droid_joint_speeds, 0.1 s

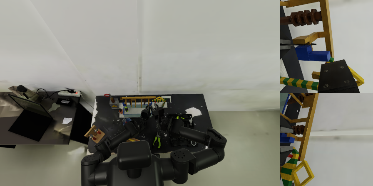R joints -44 -72 78 -132 -69 -2 -45, 456 -170 261, 90 27 -35, 28 -96 0, 25. L joints -25 9 -63 -88 31 12 37, 491 -138 157, 88 -40 -25, -42 -91 0, 3. Camera 44 -28 1300, 46 -3 -89, -6 -100 0

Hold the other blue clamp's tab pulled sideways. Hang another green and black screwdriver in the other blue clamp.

[0.00, 0.00, 0.00, 0.00, 0.00, 0.00, 0.01, 0.39, 0.00, 0.00, 0.01, -0.01, 0.00, 0.00, -0.03, 0.77]
